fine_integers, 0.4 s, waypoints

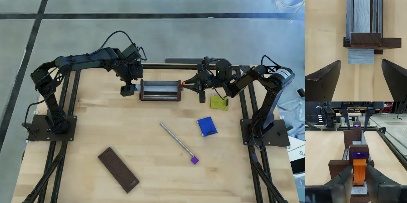R 206 -129 102, 1 98 -21, 100 0 2, 15. L 204 115 100, 0 -37 -93, -100 -1 1, 54. Camera -311 15 1023, 42 1 -91, 2 -100 0
20616,-12907,10224,-13571,-13711,-11209,1532,20389,11492,9983,20227,-20069,3772,5385

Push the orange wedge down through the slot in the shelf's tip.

20597,-12753,9824,-13583,-13722,-11172,0,20388,11494,9981,20235,-20075,3755,5424
